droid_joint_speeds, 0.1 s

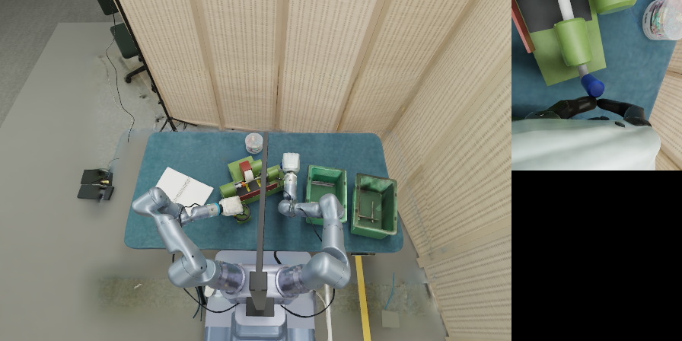R joints 69 -101 23 -71 -16 75 -55, 572 -118 162, 34 6 -94, 92 19 34, 0, tips 2 108 95, -19 115 128, -26 79 87, -42 75 79, -59 69 78. L joints -60 -68 14 -98 94 46 21, 329 139 96, 6 5 -100, 17 -99 -4, 17, tips 1 94 113, 21 114 143, 30 69 105, 44 68 91, 58 62 77. Camera -152 -7 1407, 48 3 -88, 3 -100 -2

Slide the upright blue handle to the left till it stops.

[0.00, 0.00, 0.00, 0.00, 0.00, 0.00, 0.00, 1.00, 0.000, 0.000, 0.000, 0.000, 0.000, 0.000, 0.000, 0.000, 0.000, 0.000, 0.000, 0.000, 0.000, 0.000, 0.000, 0.00, 0.00, 0.00, -0.01, -0.02, 0.00, 0.01, 1.00, 0.000, 0.000, 0.000, 0.000, 0.000, 0.000, 0.000, 0.000, 0.000, 0.000, 0.000, 0.000, 0.000, 0.000, 0.000]
